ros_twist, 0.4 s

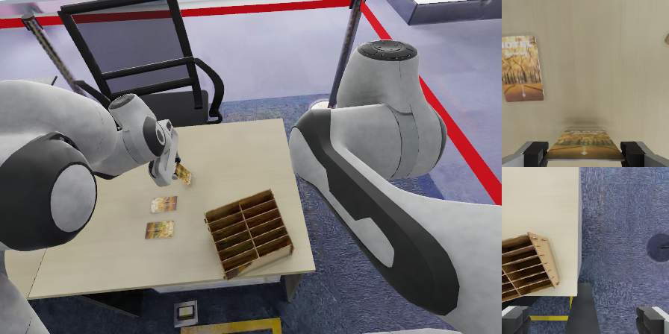R 336 -253 309, 1 -2 -100, 0 -100 2, 78. L 568 166 86, -2 -21 -98, 100 -5 -1, 53. Camera 34 -61 777, 59 -2 -81, -9 -100 -4

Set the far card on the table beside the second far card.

right_twist: {linear: {x: 0.000, y: 0.000, z: 0.000}, angular: {x: 0.00, y: 0.00, z: 0.00}}
right_gripper: {position: 0.078}
left_twist: {linear: {x: 0.000, y: 0.082, z: -0.056}, angular: {x: 0.19, y: 0.00, z: 0.01}}
left_gripper: {position: 0.050}
